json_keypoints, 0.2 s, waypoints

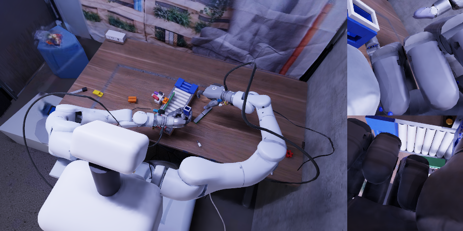R 555 -147 173, 8 24 -97, -67 -71 -23, 55, tips -57 -131 241, -52 -198 242, -19 -136 143, 4 -133 146, 21 -137 140. L 513 -70 112, 97 -21 10, -21 -98 2, 33, tips -82 145 216, -83 190 217, -35 142 113, -14 142 110, 7 145 107. Camera -170 -242 1221, 48 18 -86, 34 -94 0
{"right": {"points": [545.9, -175.4, 289.0, 580.2, -119.9, 181.5, 530.3, -173.1, 164.3], "thumb": [-56.5, -131.4, 241.5], "index": [-51.9, -197.6, 241.7], "middle": [-18.9, -135.5, 143.5], "ring": [4.3, -132.6, 146.3], "little": [21.1, -136.9, 139.7]}, "left": {"points": [395.8, -45.1, 99.3, 507.1, -95.7, 112.2, 518.1, -43.7, 111.2], "thumb": [-82.0, 144.8, 216.4], "index": [-82.5, 190.1, 217.3], "middle": [-35.1, 141.8, 113.4], "ring": [-13.9, 141.7, 109.6], "little": [7.1, 145.0, 107.1]}}

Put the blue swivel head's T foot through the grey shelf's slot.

{"right": {"points": [540.6, -182.2, 270.8, 566.4, -123.9, 162.0, 508.9, -173.8, 149.1], "thumb": [-56.2, -132.0, 241.4], "index": [-52.0, -197.8, 241.7], "middle": [-18.9, -135.4, 143.7]}, "left": {"points": [395.9, -44.9, 99.2, 510.5, -79.4, 111.9, 514.7, -59.9, 111.6], "middle": [-35.1, 141.7, 113.6]}}
